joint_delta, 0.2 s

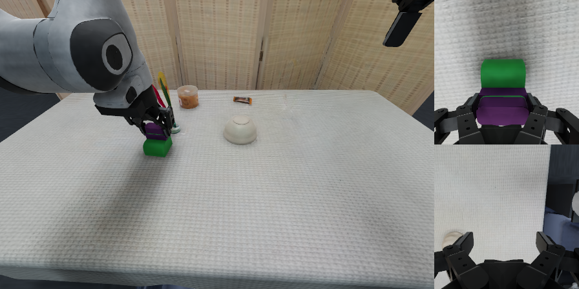R joints 0 -41 0 -153 1 113 45, 333 -250 305, 1 2 -100, -100 3 -1, 85. L joints -15 15 5 -144 -6 169 140, 501 175 58, 17 -3 -98, 15 99 -1, 59. Camera 105 -17 362, 74 3 -67, 2 -100 -2

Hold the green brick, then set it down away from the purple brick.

R522519479492547525481500 L497444499476467468458460
